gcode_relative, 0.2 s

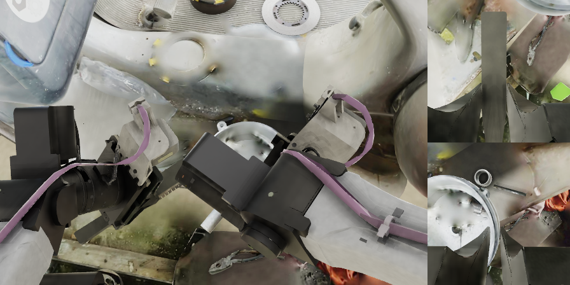R 211 -3 94, 66 -17 -73, -43 -88 -19, 11. L 186 186 61, 50 -50 -71, -71 -70 -1, 27. Camera -11 20 685, 41 12 -90, 16 -99 -6

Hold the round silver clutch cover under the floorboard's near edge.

T1 G91 G1 X-18.9 Y-2.2 Z-4.8 A-0.1 B0.1 C1.9 S0.0
T2 G91 G1 X0.0 Y0.0 Z0.0 A0.0 B0.0 C0.0 S0.0
